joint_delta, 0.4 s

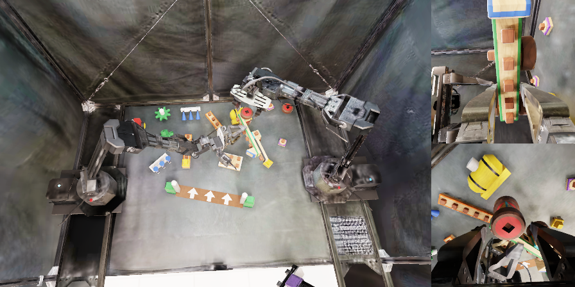R joints -37 11 -2 0 80 86, 253 -140 166, -1 2 -100, -53 -85 -1, 64. L joints 18 35 17 -2 -51 92, 194 -126 127, 31 -95 -4, 0 4 -100, 31. Camera -276 10 1033, 42 -2 -91, -5 -100 0

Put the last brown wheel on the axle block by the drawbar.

R441441534500520621501 L500500500500500500469
